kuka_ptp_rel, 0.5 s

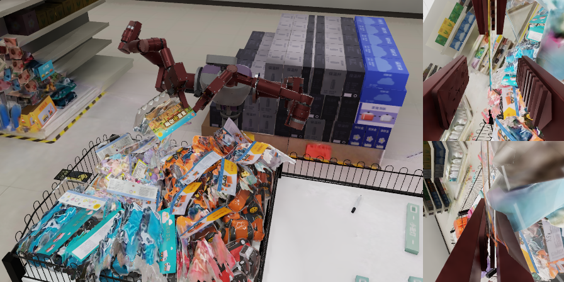R joints 81 74 -14 -63 124 60 97, 605 -54 623, 57 50 -65, -46 -46 -76, 1. L joints -57 83 -12 -95 -45 76 -19, 601 -17 601, 89 -35 -28, -43 -46 -78, 37. Camera 1900 389 1377, -80 -20 -56, -25 97 0

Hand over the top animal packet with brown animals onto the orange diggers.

R: PTP_REL {A1 0.01, A2 0.00, A3 -0.01, A4 0.00, A5 0.02, A6 0.00, A7 -0.05}
R: GRIP(0.0)
L: PTP_REL {A1 0.81, A2 0.96, A3 1.13, A4 2.97, A5 1.20, A6 -2.13, A7 0.16}
L: GRIP(0.0)
